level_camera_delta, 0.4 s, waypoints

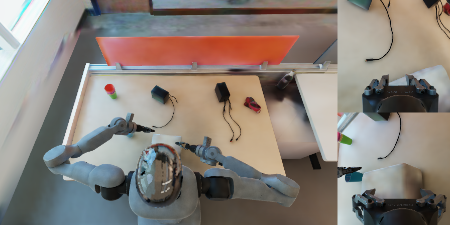R 56 1224 379, -56 72 41, 76 65 -9, 102. L -148 1239 493, 60 77 19, 77 -50 -40, 40. Camera 1366, -2 89 46, 100 2 0

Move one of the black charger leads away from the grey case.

R500500500 L495529538521542522499
